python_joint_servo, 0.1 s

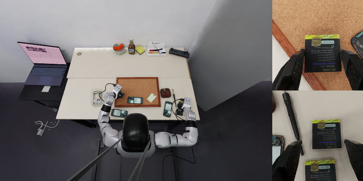R joints -7 -70 -3 10 76 48 -6, 284 -375 40, 61 -13 -78, -23 -97 -2, 62. L joints -48 35 -14 7 -5 69 -46, 379 145 62, 50 -37 -79, -61 -80 -1, 51. Camera -46 -2 1002, 44 1 -90, 1 -100 -1
right.servo_j([-0.131, -1.230, -0.058, 0.173, 1.333, 0.841, -0.105])
right.gripper.move(0.062)
left.servo_j([-0.844, 0.605, -0.249, 0.121, -0.083, 1.209, -0.795])
left.gripper.move(0.051)

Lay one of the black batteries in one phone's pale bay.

right.servo_j([-0.131, -1.237, -0.058, 0.182, 1.325, 0.837, -0.099])
right.gripper.move(0.063)
left.servo_j([-0.803, 0.737, -0.306, 0.153, -0.125, 0.987, -0.988])
left.gripper.move(0.010)
